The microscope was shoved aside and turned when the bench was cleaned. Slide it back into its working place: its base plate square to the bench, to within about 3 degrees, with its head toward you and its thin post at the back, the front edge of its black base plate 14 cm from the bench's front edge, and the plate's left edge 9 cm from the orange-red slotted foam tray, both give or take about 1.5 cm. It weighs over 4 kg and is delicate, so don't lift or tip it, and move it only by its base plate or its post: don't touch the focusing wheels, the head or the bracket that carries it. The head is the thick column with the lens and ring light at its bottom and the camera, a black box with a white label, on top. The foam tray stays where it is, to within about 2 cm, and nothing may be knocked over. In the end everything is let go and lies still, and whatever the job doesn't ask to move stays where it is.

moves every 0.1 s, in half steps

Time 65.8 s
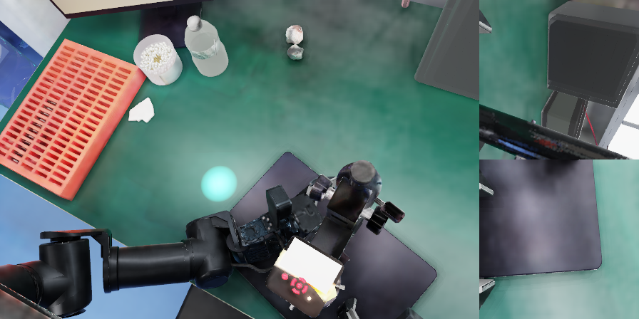C568 R522708242521587546573518434084e512628139 L520696298591512540542475413091e397651258

R473492530505496506506 L477498543502492499500
R471492531505496506500 L476498546502492499500
R470492533505496506500 L473498548503492501500
R468492534505496506500 L472500550501490502500
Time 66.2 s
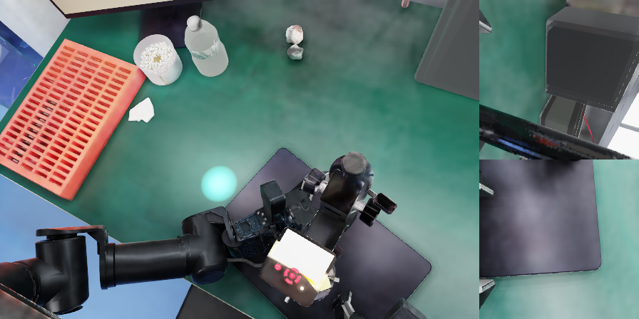C568 R521708244520587546574518435084e512630141 L518695301590512541543475413092e396651259

R470492533505496506500 L472500550500490500500
R500500500500500500500 L500500500500500500500
R500500500 L500500500
R502502490 L507500492
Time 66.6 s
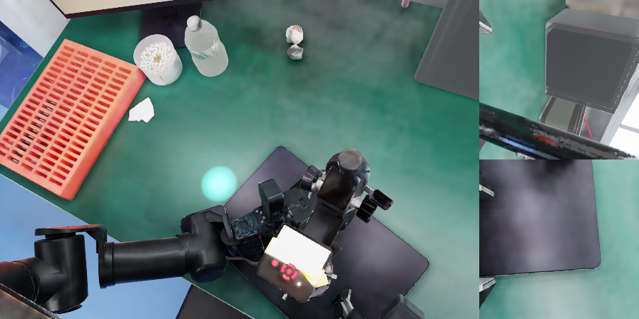C568 R521708246520587546574517435082e512631142 L517696302590512542543476413091e395651259

R501502493 L506500495
R501502493 L504500495
L503500496
R501500497500498500514 L503500496
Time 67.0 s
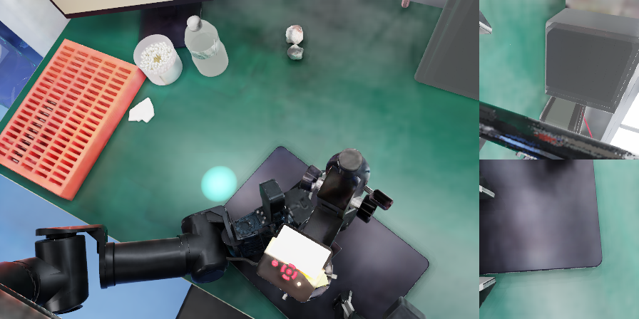C568 R521708245520587546574518435082e512631141 L517696302590512542543476413090e395651259

L503500496
R501500497499500498496 L503500496
R500500500500500500488
R498500501498500501490
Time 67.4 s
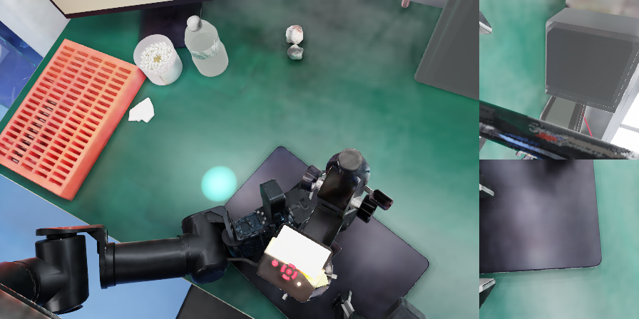C568 R521708245520587546574517435082e513630141 L517696301590512542543476413090e395651259

hold
hold
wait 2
R509500504 L499500494503504501493
R516502510502500504500 L501500488506510504493
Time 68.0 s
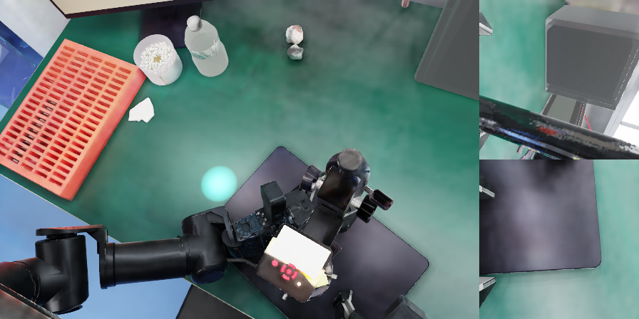C568 R521708245519587546574518435080e513631142 L518696300591512540541477412087e395651259

R510500511 L497502499505508504495
R502500508 L493498513
R491498509 L493498517502498499500
R488498508502500504500 L494500519
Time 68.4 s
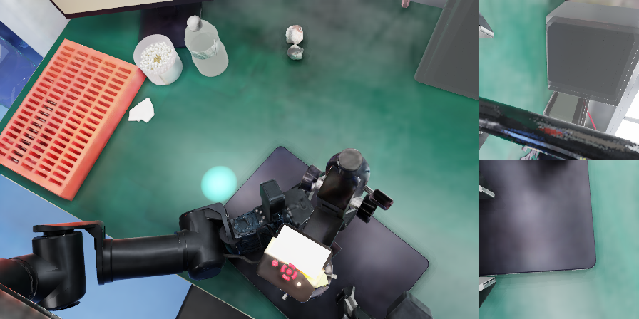C568 R522708247519587546574518435080e514632143 L517696301592512538540479411084e394650261

R487496509 L494498519503496501500e498494519
R483496511503498505500 L494496519e498494521
R480494514505498504500 L491496522
R479494520505498506500 L488496529
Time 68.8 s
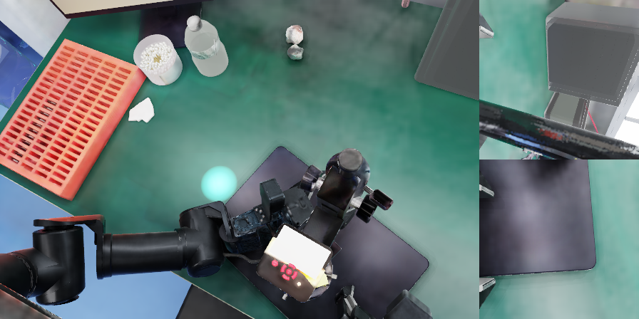C568 R522708247519587546574518435083e514632144 L517696301592513538540479411084e394650263

R474494524505496506500 L482496536502494499500
R473492530505496506500 L478496540502492499500
R470492533505496506500 L474496547502492499500
R469490536505496506495 L472496550500490500500
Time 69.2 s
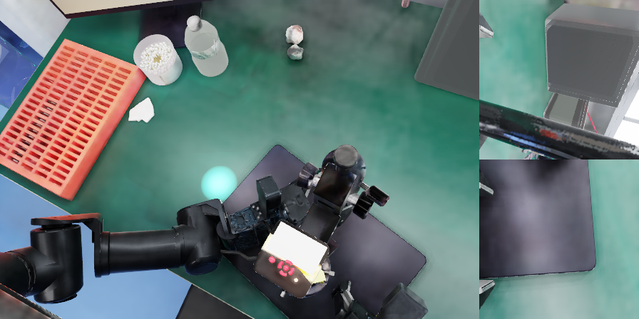C568 R521709249519587545575517436085e514634145 L516696302592512538539479411085e393650263

R467490537506496508495 L472498550501490502500
R466490535506496508505 L472496550503490501500
R465490533506496508500 L473496548502492499500
R465490536506496508500 L470498551502492499500
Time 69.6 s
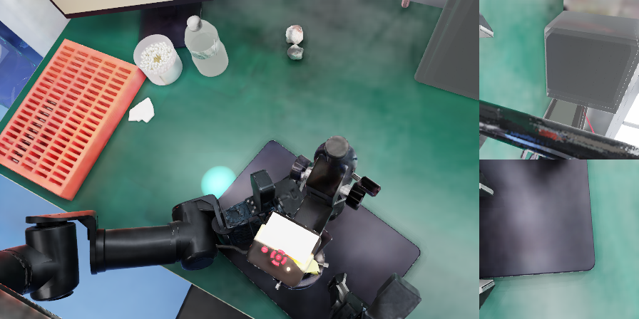C568 R519708253519587546575517437085e513636149 L513696306591512539541479411085e391649265

R465490536506494508500 L470498551503490501500e489492522
R464490534506494508500 L470498551503490501500e489492522
R464490534505496509500 L472498550503492501500
R464490534505496509500 L472498550501490502500
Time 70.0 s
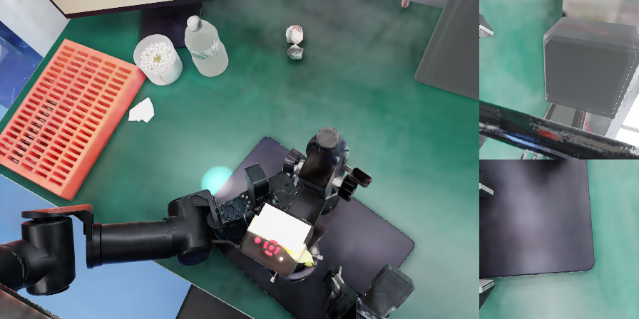C568 R518708257518587546576517438085e513639152 L510696310591512541542479412086e390648267

R462490535506494508500 L470498551503490501500
R460490536506494508500 L468498552503490501500
R500500500500500500500 L500500500500500500500
R500500500 L500500500
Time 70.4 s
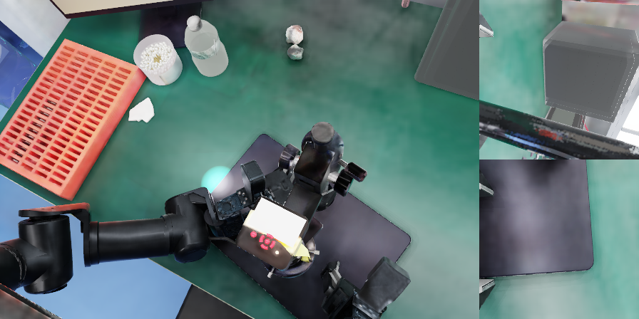C568 R517708258518587546577516438083e513640154 L508696311590512541543479412085e389648267

R502500490 L504500495
R501500493 L504500495
R500500496e503498496 L504500498
R499498498500498500514
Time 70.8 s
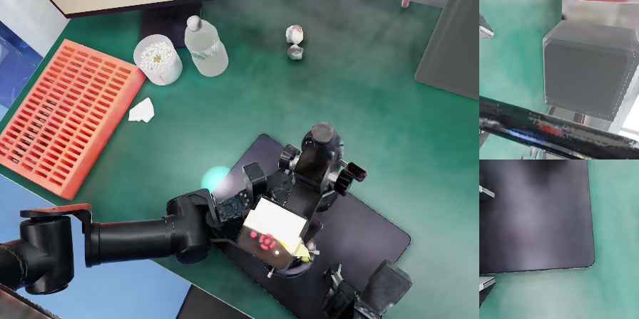C568 R517708258518587546577517438080e513639153 L509695310590512541543479412084e389648267

R500500500
R497500499500500500496
R497500499500500500488
R499500498500500500490
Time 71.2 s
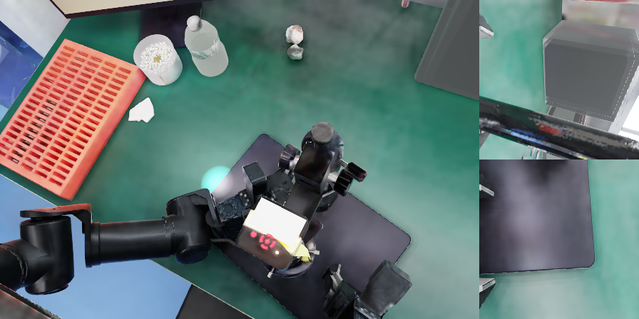C568 R517708257518587546577517438081e514639153 L509696310590512541543479412084e389648267

hold
hold
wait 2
R495500503502500504500 L496500506
R489498505504500507500 L494500510502498499500
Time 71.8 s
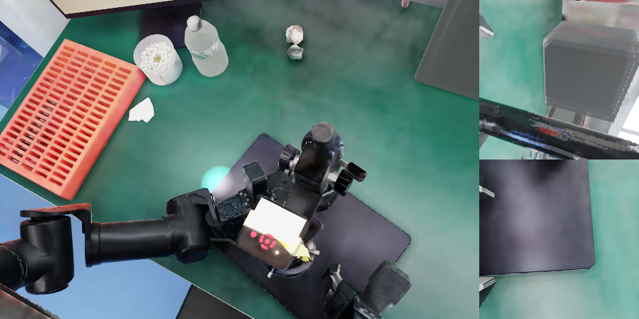C568 R517708258517587547577517439080e513639152 L509696311590513542543479412084e389648267

R489496505504500507500 L491500513
R484496508503498505500 L490500516501496502500
R480496510503498505500 L489500522
R478494514505498506500 L488500524
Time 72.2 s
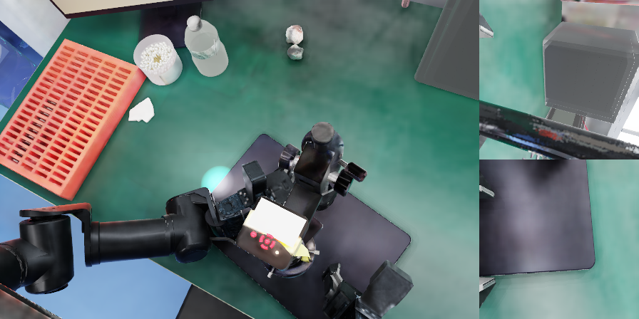C568 R517708258517587547577519439082e513639152 L509696311590513542544480412085e389648267

R475492517505498506500 L484498531503494501500
R471492522504496507500 L478498536503492501500
R468492530504496507500 L473498543503492501500
R465490536506496508507 L466498549502492499500
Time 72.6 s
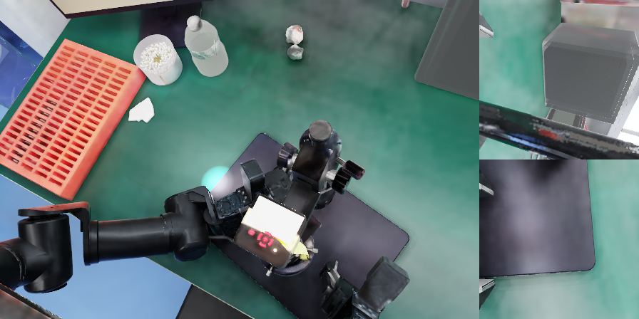C568 R516708260517587547577518439084e513640154 L508696313590512542544480412085e388648268

R460490541506494508500 L463498555502490499500
R458490542506494508500 L461500556501490502500
R458490542505494506500 L461500556501490502500
R456490541505494509500 L459498557503490501500
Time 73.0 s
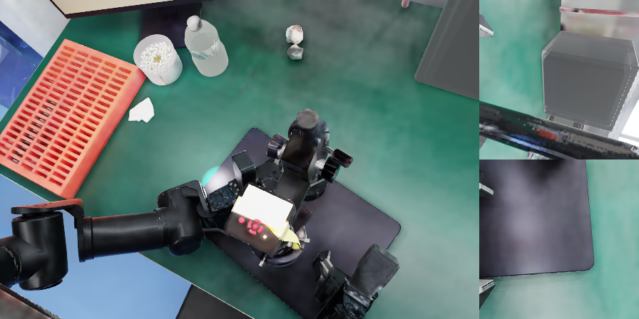C568 R513708265516587547578518441085e512643158 L504696317589512543545480413086e386647269

R456490541505494509500 L459498557503490501500
R457490542506494508500 L459498557503488501500
R456490541506494508500 L459498557503488501500
R500500500500500500500 L500500500500500500500
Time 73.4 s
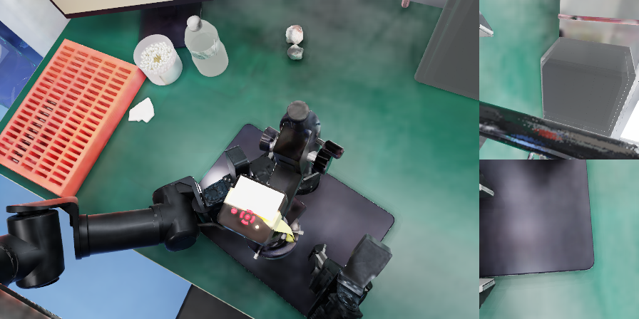C568 R511708268515587547579518442083e512644162 L501696321589512545546480414086e385647269

R500500500 L500500500
L507500492
L505500493
L504500494
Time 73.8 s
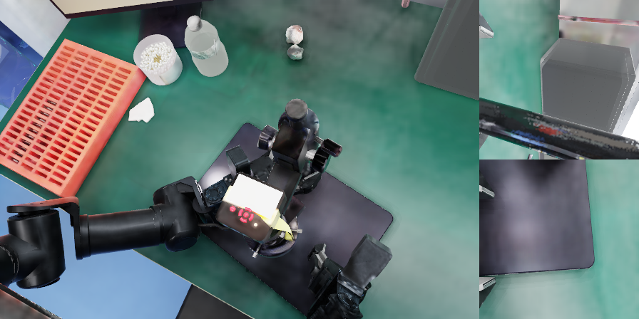C568 R511708268515587548579518442081e512644161 L501696320588512545547480414084e385647269

hold
hold
R491500496 L496500502500494500500
R483500493 L490500507499488498500
R480498497502498504500 L490498512499490498500
